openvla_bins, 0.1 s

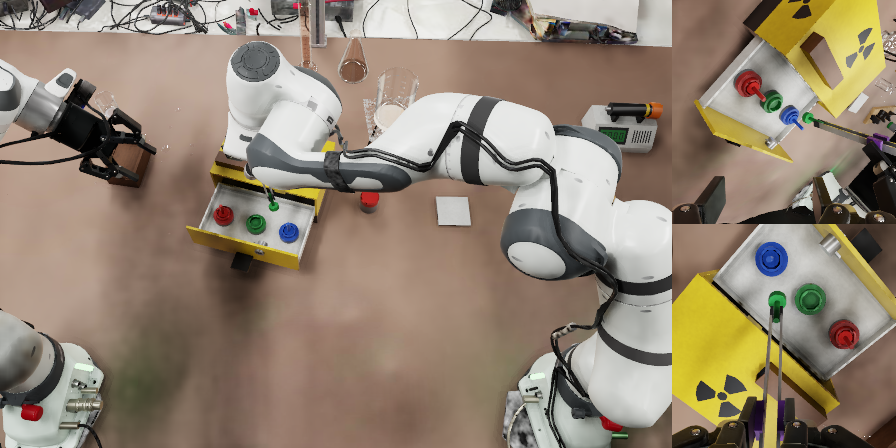R -163 -144 1093, -15 24 96, -86 44 -24, 22. L -382 -120 1065, 74 42 53, 62 -73 -28, 65. Camera 1184, 2 -44 -90

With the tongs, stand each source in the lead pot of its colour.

127 129 128 128 128 128 0 128 128 128 128 128 128 186
